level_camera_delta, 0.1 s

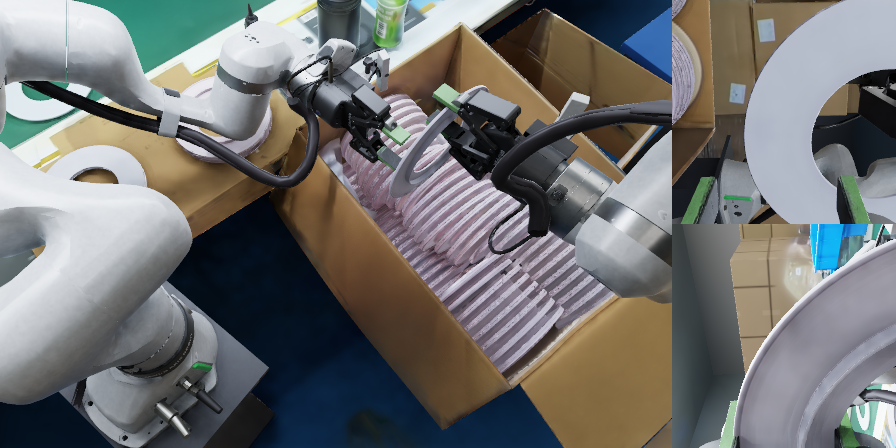R 136 545 418, -73 0 69, 0 100 1, 49. L 102 693 445, 71 -1 -70, 0 -100 1, 70. Camera 863, 0 91 42, 100 0 0

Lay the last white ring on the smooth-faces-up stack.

R500500500500500500460 L535499478499506498501
